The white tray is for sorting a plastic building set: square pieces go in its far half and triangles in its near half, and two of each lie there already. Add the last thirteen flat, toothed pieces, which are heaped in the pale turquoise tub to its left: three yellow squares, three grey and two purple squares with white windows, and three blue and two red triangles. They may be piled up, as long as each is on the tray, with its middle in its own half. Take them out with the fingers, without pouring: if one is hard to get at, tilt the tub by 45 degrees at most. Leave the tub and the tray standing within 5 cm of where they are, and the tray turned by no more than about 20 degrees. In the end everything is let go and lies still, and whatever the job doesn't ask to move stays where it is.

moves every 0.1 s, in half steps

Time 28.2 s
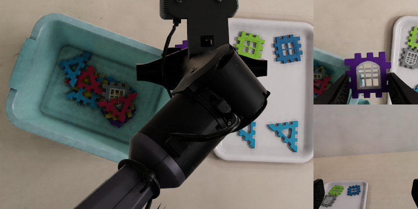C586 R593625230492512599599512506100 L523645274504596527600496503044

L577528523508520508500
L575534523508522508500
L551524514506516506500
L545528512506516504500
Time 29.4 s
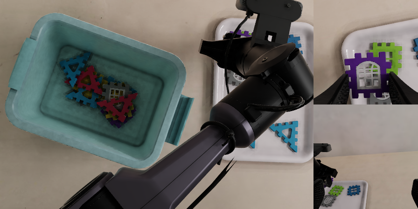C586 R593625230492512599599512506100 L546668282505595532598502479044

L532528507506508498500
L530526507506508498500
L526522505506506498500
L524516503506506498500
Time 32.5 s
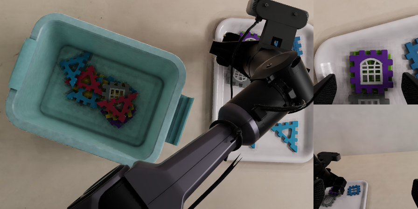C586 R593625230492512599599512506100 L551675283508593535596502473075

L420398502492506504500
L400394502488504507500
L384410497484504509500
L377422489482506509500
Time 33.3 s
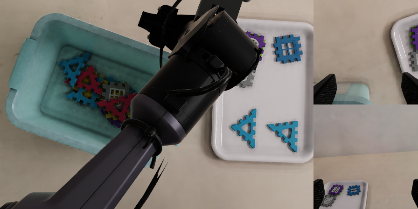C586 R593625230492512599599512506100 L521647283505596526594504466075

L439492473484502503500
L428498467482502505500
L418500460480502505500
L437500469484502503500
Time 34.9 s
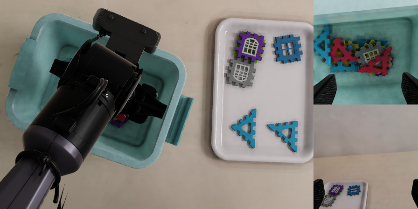C586 R593625230492512599599512506100 L491658262500600502592501462075

L491520486
L494516490
L496516490
L494516490
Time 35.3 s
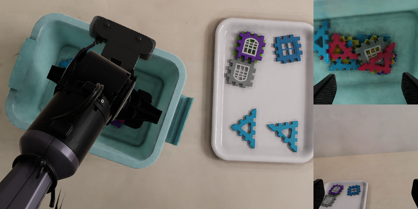C586 R593625230492512599599512506100 L490661260500600502592501462075

L494518490
L494518490496498498500
L494518490
L496512492
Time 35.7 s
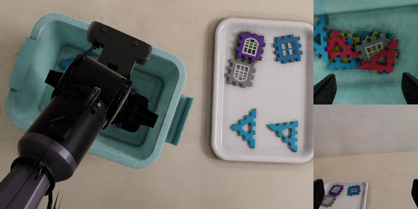C586 R593625230492512599599512506100 L488663259500600501592501461075

L498508494
L500504496
L500504496
L500504496
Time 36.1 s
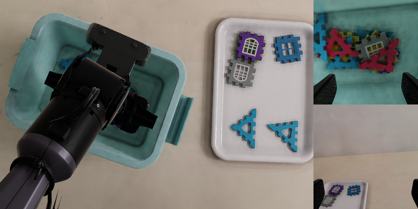C586 R593625230492512599599512506100 L488664259500600501592500462075

hold
hold
hold
hold
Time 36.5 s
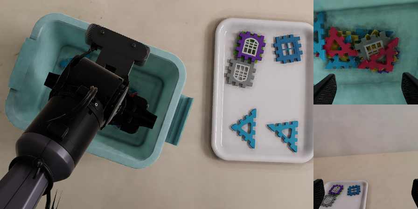C586 R593625230492512599599512506100 L488664258501600500593499462075

L502508502500486500518
L504516504502472500518
L508520506504460500510
L508524506504456500500
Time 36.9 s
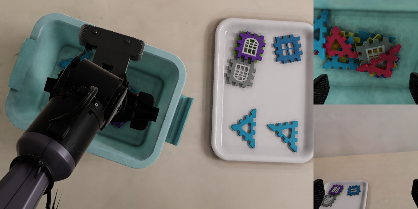C586 R593625230492512599599512506100 L489665259502600502597499477092

L508524506504456502500
L508522504504458502500
L508522504504458502500
L508522504506458502500
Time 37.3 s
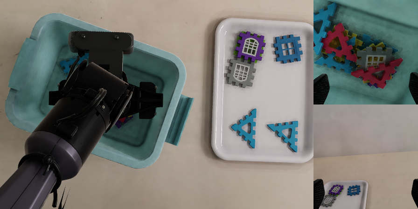C586 R593625230492512599599512506100 L490668260501600505600499502092

L508524504506458502500
L508526504504460504500
L506526504502472504500
L504526502502484504500
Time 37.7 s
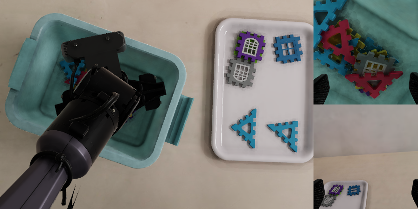C586 R593625230492512599599512506100 L491671261500600507597499522092

L502522502502494502500
L502522500
L500524498500498504500
L500520498
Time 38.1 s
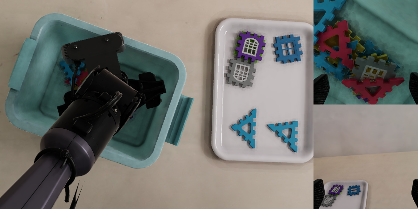C586 R593625230492512599599512506100 L491674261499600508597499525092

L500514498
L502508498
L502506498
L502506498
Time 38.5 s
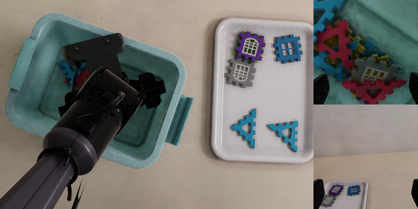C586 R593625230492512599599512506100 L491675261499600508597499526092

L500506498
hold
hold
hold
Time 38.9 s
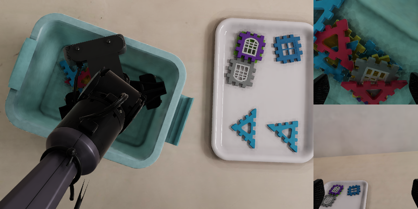C586 R593625230492512599599512506100 L491675261498600508597500525092

hold
L500500500500500500494
L500500500500500500494
L500500500500500500488
L500500500500500500488
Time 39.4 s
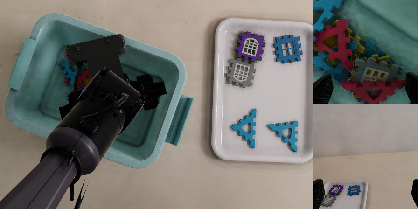C586 R593625230492512599599512506100 L491675261498600508597500525081

L500500500500500500488
L500500500500500500488
L500500500500500500488
L500500500500500500488
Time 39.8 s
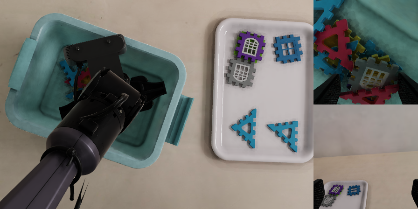C586 R593625230492512599599512506100 L491675261498600508597500525063

L500500500500500500488
L500500500500500500488
L500500500500500500488
L500500500500500500488
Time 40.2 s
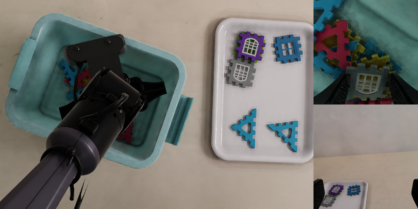C586 R593625230492512599599512506100 L491675261498600508597500525048

L500500500500500500488
L500500500500500500488
L500500500500500500494
L500500500500500500494
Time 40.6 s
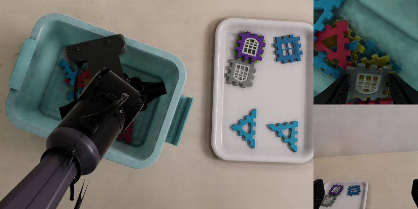C586 R593625230492512599599512506100 L491675261498600508597500525047

L500500500500500500494
L500500500500500500504
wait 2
L500500500500500500540
L500500500500500500540
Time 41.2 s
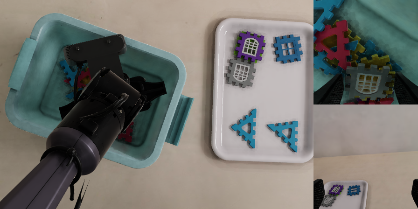C586 R593625230492512599599512506100 L491675261498600508597500525068

L500500500500500500534
L500500500500500500515
hold
hold
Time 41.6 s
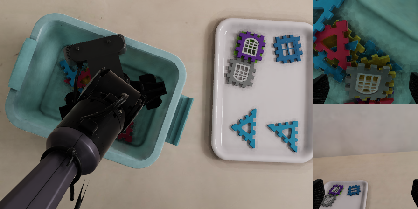C586 R593625230492512599599512506100 L491675261498600508597500525092

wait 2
L494472500502502498500
L488444501
L488448501
L490466498
L494482500
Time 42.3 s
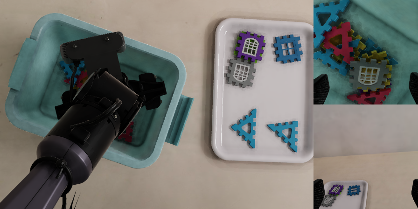C586 R593625230492512599599512506100 L491670261499600510597499523092

L494488500
L496488502
L496488502
L498490502
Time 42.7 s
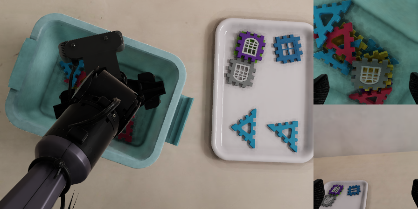C586 R593625230492512599599512506100 L490669261498600509597499523092

L500494500
hold
hold
hold
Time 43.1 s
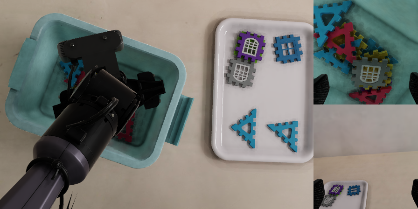C586 R593625230492512599599512506100 L491668261499600509597499524092

hold
L500512500500500500494
L502520500500500502494
L504526500500500502488
L502526498498500502488
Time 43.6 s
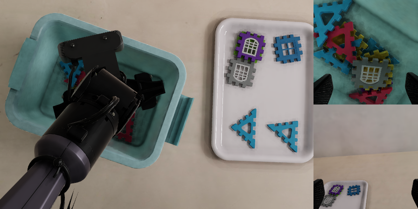C586 R593625230492512599599512506100 L490669261498600508597500524081

L500528500498498500489
L500528500500500500494
L500530500
L500530500
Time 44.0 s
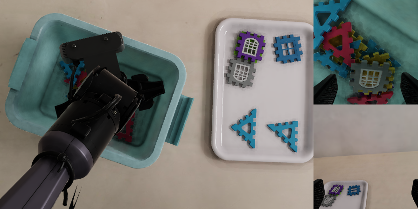C586 R593625230492512599599512506100 L491672261498600508597500524073

L500530500
L500524498
L498520498
L498516498
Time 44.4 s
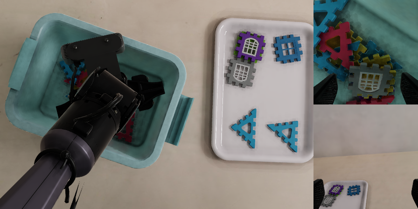C586 R593625230492512599599512506100 L491674261499600508597499524073

L498514498
L498514500
L498514500
L500510500
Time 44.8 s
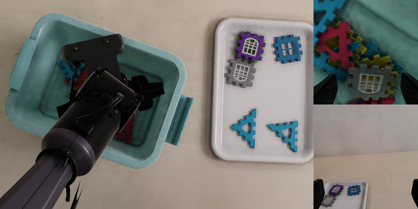C586 R593625230492512599599512506100 L491675261499600508597499524073

L500506500
hold
hold
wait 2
L500500500500500500494
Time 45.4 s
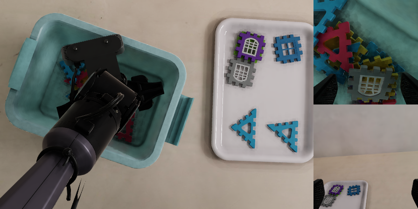C586 R593625230492512599599512506100 L491675261498600508597500524071

L500502498500500500494
L500502498500500500488
L500500500500500500488
L500500500500500500488
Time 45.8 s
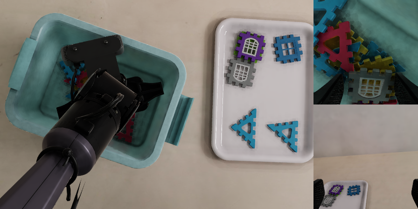C586 R593625230492512599599512506100 L490676261498600508597500525056

L500500500500500500488
L500500500500500500488
L500500500500500500488
L500500500500500500488
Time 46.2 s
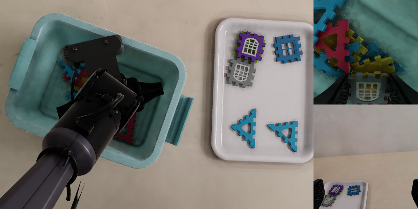C586 R593625230492512599599512506100 L490676261498600508597500525045

L500500500500500500488
L500500500500500500494
L502484504500500500494
L502468508500500500494
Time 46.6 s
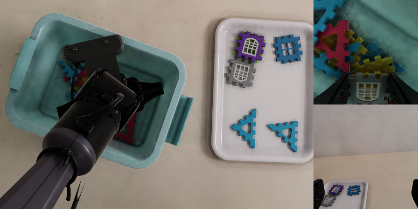C586 R593625230492512599599512506100 L491675262498600509597499525045

L509428518500506496504
L515392527502510492500
L531372533503514486500
L541370530501514482500
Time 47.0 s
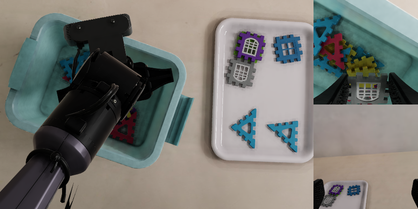C586 R593625230492512599599512506100 L495661267503599511598495519045

L561382529501516480500
L575392529501520478500
L581418528503518482500
L583448524501518486500
